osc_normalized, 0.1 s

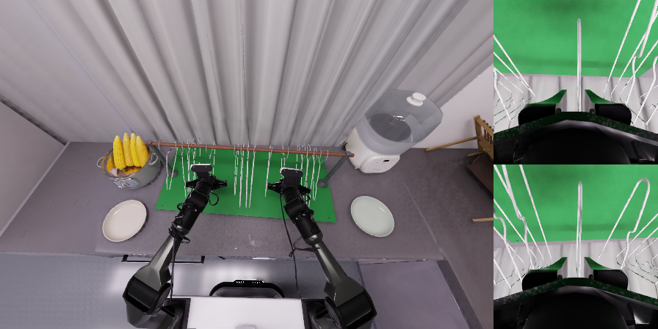R 478 -177 206, 75 -8 -66, 12 99 2, 20. L 500 157 199, 74 3 -67, -3 100 1, 21. Camera 150 -9 865, 53 0 -85, 0 -100 0

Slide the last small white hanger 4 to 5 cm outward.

[-0.007, -0.100, 0.012, -0.025, -0.005, -0.011, 0.51, -0.003, -0.088, -0.009, 0.017, -0.034, -0.008, 0.50]
